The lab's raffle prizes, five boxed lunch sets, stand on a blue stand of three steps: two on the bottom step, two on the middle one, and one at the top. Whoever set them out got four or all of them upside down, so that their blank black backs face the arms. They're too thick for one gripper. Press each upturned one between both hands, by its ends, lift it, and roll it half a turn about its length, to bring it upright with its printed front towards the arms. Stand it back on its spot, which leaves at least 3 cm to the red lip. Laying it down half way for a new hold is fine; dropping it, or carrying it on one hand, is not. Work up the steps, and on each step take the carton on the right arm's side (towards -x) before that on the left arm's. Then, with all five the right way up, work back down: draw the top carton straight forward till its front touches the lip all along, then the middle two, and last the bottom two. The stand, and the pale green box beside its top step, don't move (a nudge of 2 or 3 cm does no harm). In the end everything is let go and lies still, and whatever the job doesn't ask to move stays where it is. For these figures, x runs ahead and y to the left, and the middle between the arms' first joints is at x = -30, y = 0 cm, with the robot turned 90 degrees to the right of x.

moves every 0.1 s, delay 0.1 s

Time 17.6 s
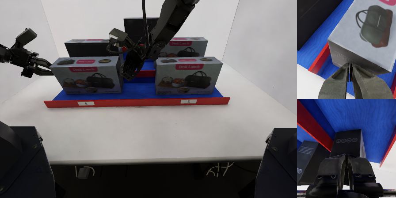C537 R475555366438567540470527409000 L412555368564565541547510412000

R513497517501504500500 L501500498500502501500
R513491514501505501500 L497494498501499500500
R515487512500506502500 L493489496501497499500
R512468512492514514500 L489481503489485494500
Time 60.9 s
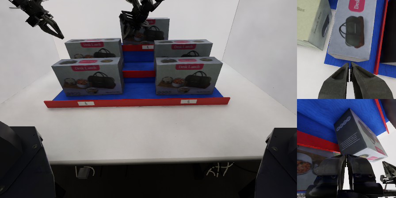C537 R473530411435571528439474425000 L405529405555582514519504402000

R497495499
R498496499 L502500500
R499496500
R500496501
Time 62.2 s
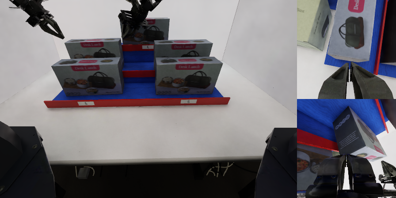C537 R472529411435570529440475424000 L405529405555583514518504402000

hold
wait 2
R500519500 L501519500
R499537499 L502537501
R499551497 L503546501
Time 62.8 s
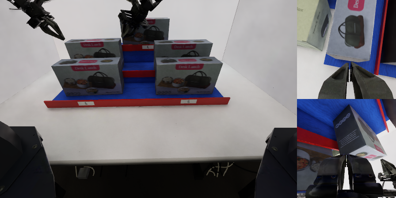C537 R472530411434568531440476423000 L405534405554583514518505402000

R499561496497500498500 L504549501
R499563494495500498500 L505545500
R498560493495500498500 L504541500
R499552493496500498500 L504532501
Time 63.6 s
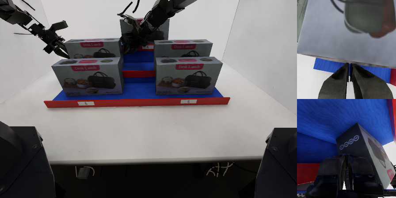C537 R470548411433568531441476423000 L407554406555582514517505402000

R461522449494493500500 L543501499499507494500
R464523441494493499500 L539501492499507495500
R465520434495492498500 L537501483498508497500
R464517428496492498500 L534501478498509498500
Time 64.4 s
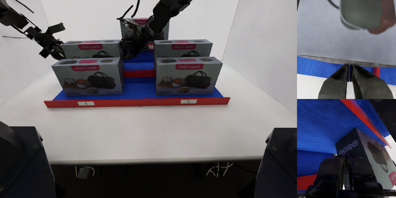C537 R472552399435568534436474428000 L410555396557581511512505401000

R464512440496491499500 L525497489499506498500
R465511448497490499500 L526497494499506497500
R465511452497490499500 L526497497499505497500
R473512462497491498500 L516499496498504499500
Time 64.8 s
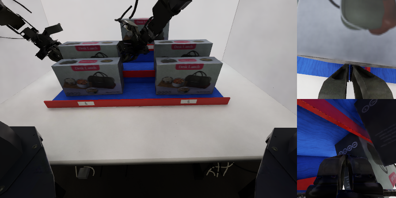C537 R472552394435568535435474429000 L409555392557582511511505401000

R481515470497493497500 L505501494498503501500
R490513485498495497500 L497501496499501502500
R501512500498498498500 L488499500500497502500
R503506500498499499500 L486492500500496501500
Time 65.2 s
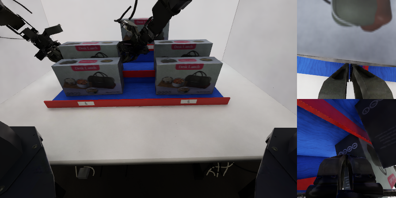C537 R472552394436568534435476428000 L409556391556582509510504401000

R507501502 L484486499500496500500
R512495496508488491500 L481475498502495503500
R515488491518475484500 L479465498504494506500
R523480484527463477500 L478455495505493509500
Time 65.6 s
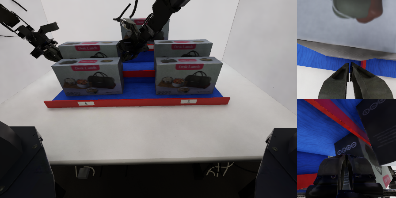C537 R472549393436570532442484420000 L405552391554583511513505401000

R530479479529457473500 L480450491505493510500
R543475473527455472500 L491442488507493512500
R554472468524455472500 L501437485508493513500
R568476468515464478500 L528446484506496510500
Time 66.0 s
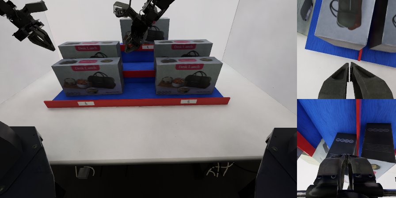C537 R483535383444578527504535406000 L401531387540589523520516403000

R576481471507474483500 L553460484504500506500
R580492477498487489500 L575481486501505502500
R578499482493495493500 L582495486500506499500
R574506485490501496500 L583506487498506497500
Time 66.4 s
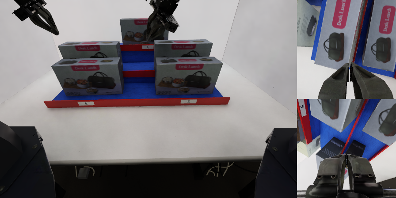C537 R505525376450584522531541414000 L419521382536590526517521404000

R570510487489505499500 L581511487498506496500
R567514488488508501500 L582516488498506495500
R566516489487509503500 L582518489498506494500
R565520490487511504500 L582521489498505494500
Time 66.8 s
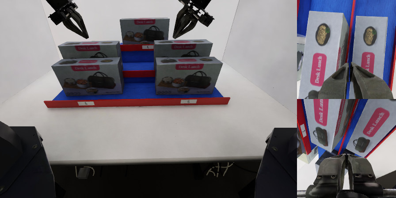C537 R529523373451585518528535410000 L449524377543588521509519402000

R564522490487513505500 L581523490499504495500
R562525490487515506500 L581527490499503495500
R561528489487516507500 L581529490499502495500
R560534488487518508500 L579530489499500495500
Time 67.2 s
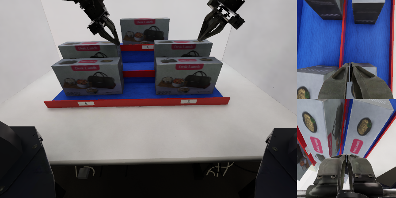C537 R551526371449584518512528405000 L478530374550585519505519402000

R559540487486519509500 L578529490501499495500
R546539488487516508500 L560524492501499497500
R532536488488512507500 L542519494500498498500
R514528489490506506500 L520512499
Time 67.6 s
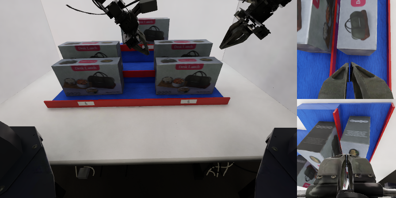C537 R572533369447582523490521403000 L504538369555581520504521402000

R504522491492503504500 L507507504
R499519491493501504500 L502504504
R499518491493501503500 L501503504
R500518492493501503500 L501503504
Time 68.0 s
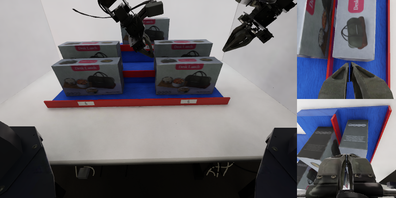C537 R572534369447581523489520403000 L506539369555581520505521402000

R500518491493501503500 L501503504
R500513493495501502500 L501502504
R501508496497501501500 L500502502
R500504498
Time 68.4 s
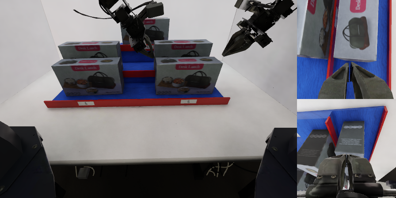C537 R572538367445581519488515402000 L506540370555581520506520402000

hold
hold
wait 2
R500519500 L501518500500501500500
R499537499 L502537500
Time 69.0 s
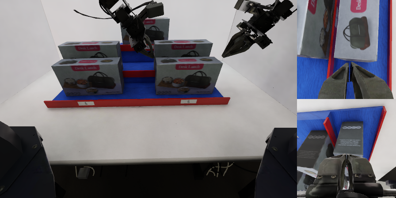C537 R572540367445581519487514402000 L506540370555581521506521402000

R498545500 L501547498500502500500
R497545500 L500549494
R496540500500499500500 L500545493
R496535500 L500541492
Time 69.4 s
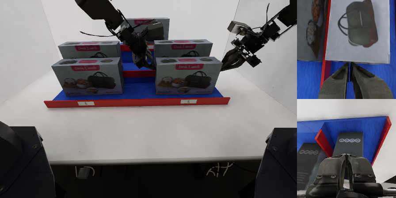C537 R572555367445581519486514402000 L507554371556580521504522403000

R495528500 L500533491
R495522499500498500500 L501527490
R486511498500496501500 L509515485498503500500
R478503497500494502500 L516507481498505499500
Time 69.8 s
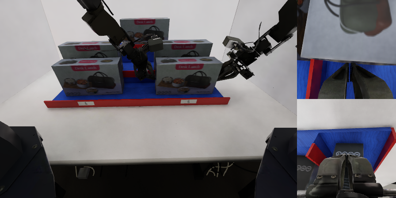C537 R572564367445581519486513402000 L508564371556580521506522403000

R476499491500493503500 L519502473497506499500
R475499485499492503500 L522502463497507499500
R478499475499493502500 L521502454497507499500
R481499466499493502500 L522500446498508499500
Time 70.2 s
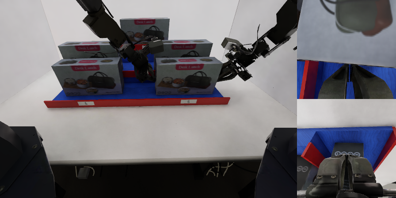C537 R570565366443580518487513402000 L508565369556580521507521402000

R484498463499493501500 L524499443498509499500
R486497464499494501500 L524497443498509499500
R486496472500494502500 L524496449499509499500
R486496478500494502500 L523495455499508499500
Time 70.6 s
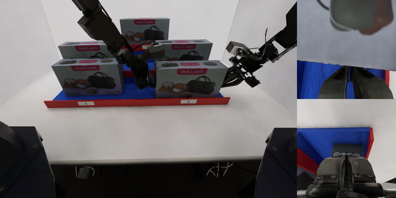C537 R570566355443581516489512401000 L508567359555581520507520402000

R485496485500495502500 L522494465499508498500
R484497488499495502500 L521495470499508498500
R489498491499495501500 L517496476500508499500
R494499492500496499500 L512498479500507500500
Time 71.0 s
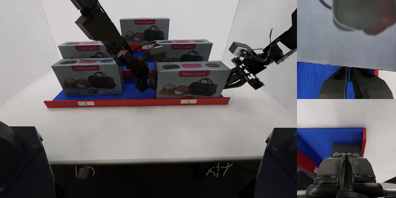C537 R571565353443581517489513401000 L508567356555581521508520402000

R501499497500499499500 L504498489500505500500
R506498502500502500500 L497498498500502500500
R509492502 L494492501500500500500
R511487501501502500500 L490485504500498499500
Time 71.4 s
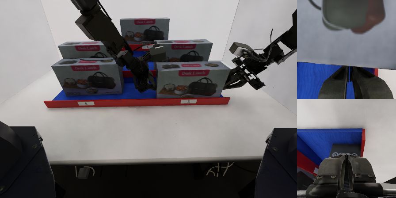C537 R571565353444581517488513401000 L508567356554581521506521402000

R517474521503505497500 L478470496502505499500
R522464541506507494500 L465458488505512499500
R511453555507505493500 L447450483504514498500
R496447559507503493500 L435448480503513498500
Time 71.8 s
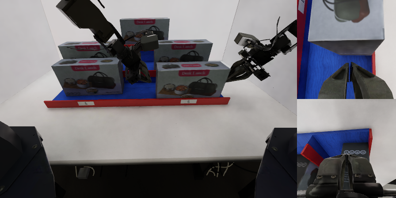C537 R577558360448582523480514403000 L501556355557580519499524403000

R463450546505495494500 L424453486501508499500
R437456531503489495500 L420459491500504500500
R419466515502485497500 L421470498498500501500
R412474506502484498500 L425477501497497502500
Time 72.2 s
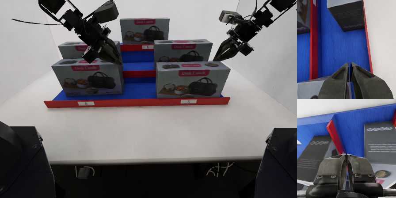C537 R565545373452585522483516403000 L475538354560578518492528404000

R410480500502484498500 L430483506497495502500
R409483499504485498500 L433484510498494502500
R408488499505485499500 L434489512498493502500
R408492499506485499500 L434493513497492501500
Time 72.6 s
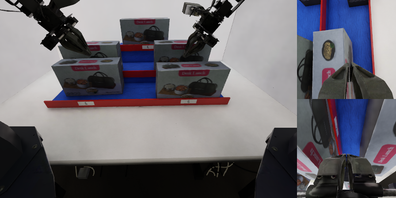C537 R534540373450586513500515401000 L450532357556580520499525403000

R408493500508486500500 L435502513496491500500
R407494500510487501500 L436507512495491499500
R407494501512488503500 L438516511494490498500
R408494500513488503500 L440523510493490497500
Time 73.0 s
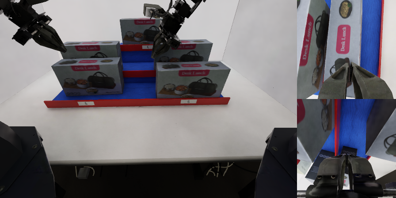C537 R499541372448585511518523404000 L424533364553582524512520403000

R427493501511491503500 L454524507494492496500
R445491501509494503500 L467520504495494497500
R470490504506497503500 L485511501497498498500
R485489505505499503500 L495505499
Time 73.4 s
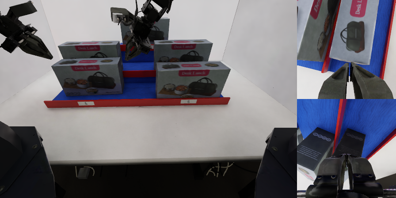C537 R480542371446583513525531408000 L411539366553582524521514403000

R492489505504500502500 L500502498
R493488504503499502500 L500501498
R493488503503499502500 L500501497
R494489503503499502500 L501501498
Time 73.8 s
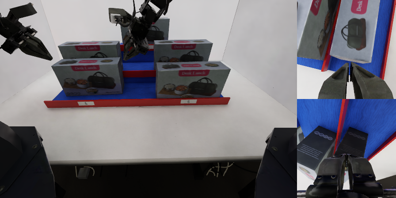C537 R479542372445582514524532408000 L411539366553582523521514403000

R495491502 L500500499
R495492500
R497493500
R498493500
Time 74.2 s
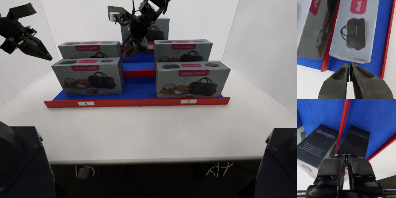C537 R478541372444582515524533409000 L411540366553582523521513403000

R499495500
R499495501
R499496501
R500497500
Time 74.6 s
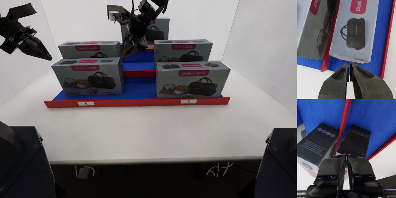C537 R478540372444581516524534409000 L411540366553582523521513403000

hold
hold
hold
hold
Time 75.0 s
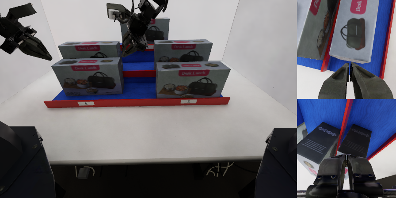C537 R478539372444581516524535409000 L411539366553581523521513403000

R499520498 L500520499
R498538497 L501538499
R499553496498499498500 L501547499
R500560493497500497500 L503547499
R501556493497500498500 L504542498499500499500
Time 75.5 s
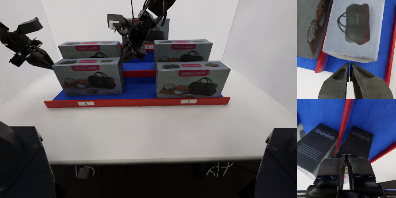C537 R476547373442580517525538411000 L410551367553581523520514403000

R501551492497500498500 L505538498
R501544492497500498500 L506530498499501500500
R501538491497500498500 L506524498
R494526484496499499500 L513513500499503499500
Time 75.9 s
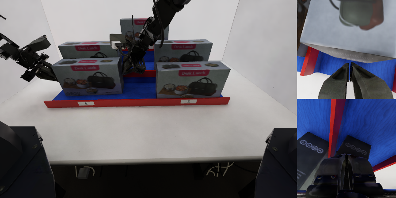C537 R475559373442580517525538411000 L410563367553581523521514403000

R486517476495497500500 L522505502499505497500
R482514466495496500500 L525501497499506497500
R481513460495495499500 L526500492499507497500
R482513452496494498500 L524500484499507497500
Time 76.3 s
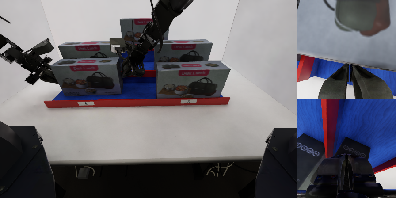C537 R474561372441579517523537410000 L412566367554581523519514403000

R484512445496494498500 L523501476498508497500
R484510438497494499500 L522500470497507498500
R484508436497494499500 L521500468497507498500
R485507439497494499500 L520499468498507498500
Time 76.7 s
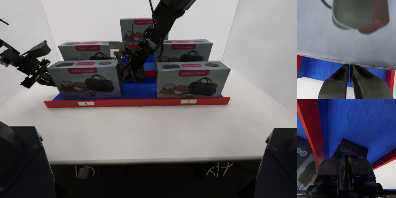C537 R475563363442580518522536409000 L413566359555581520517513402000

R485505442497494499500 L519498471498506498500
R485504450498494499500 L520498477498506498500
R486504456498494499500 L519498483499506498500
R486503464498494500500 L519498489499505497500
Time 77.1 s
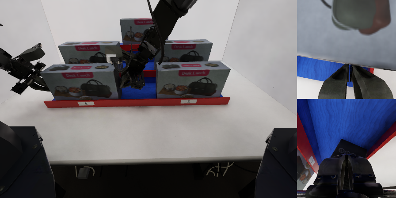C537 R475564355443580517522535409000 L413566353555581520515514402000

R486503468498494500500 L519499490498505497500
R490505473498494499500 L514500491498504498500
R494507478499494498500 L509501491498503499500
R501507491499497498500 L502500494499500500500
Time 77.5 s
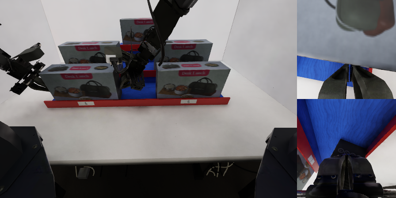C537 R475564354443580518521536409000 L413566352555581520515514402000

R508506503499500498500 L496499498499498500500
R511500505499501498500 L494494497499497500500
R514495507498503499500 L492488495499497500500
R517479496497507501500 L486478492502496502500
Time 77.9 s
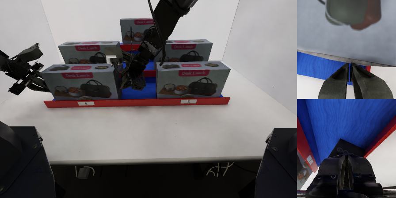C537 R476563354443581518523536409000 L412566351555581520517513402000

R521468482495510502500 L481471490505495505500
R521459473496508503540 L480461486508493508540
R520457470499505504540 L482454482510493511540
R513461475503500504540 L490452481511494512540
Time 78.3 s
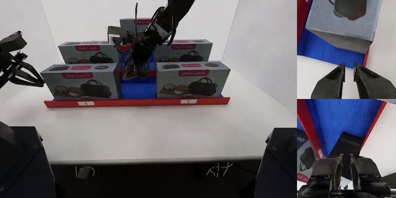C537 R482546349440577522510534407031 L404552348545583532523524406031

R508466482505497504539 L497453482511495512540
R504471488507495503526 L503456483511496512526
R502474490508493503511 L506459483511495511511
R501477491509493502500 L508461484511495511500
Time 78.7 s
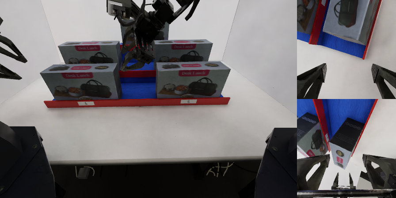C537 R482532345435571526512544411069 L403537343532583546524539411069

R501479492508493502500 L508463485512496512500
R501487493506495501500 L507474488509496509500
R502495495503497500500 L505483492506497506500
R502505495 L503494496502498502500
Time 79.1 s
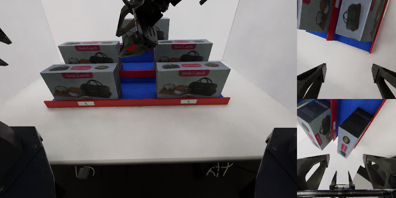C537 R482521343429564529516555418070 L405524338517579559520556420070

R502509496 L502500498
R503512497 L501504498
R503513497 L501504499
R503513497498499498500 L501505498
R503513497 L501504499
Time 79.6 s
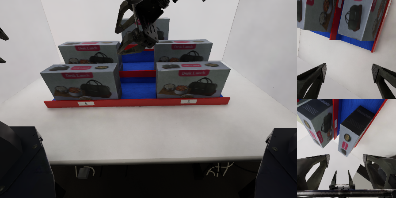C537 R482520343429564529517556419070 L405523338516578560520557420070

R503511499 L501504499
R502509500 L500503499
R502507501
R501505501
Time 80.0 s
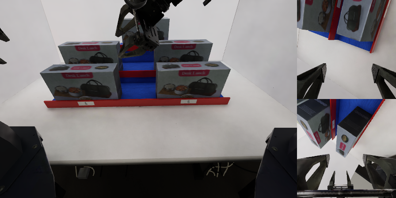C537 R482522342429565528518555418070 L406523338516579559521556420070

R501502501
hold
hold
hold
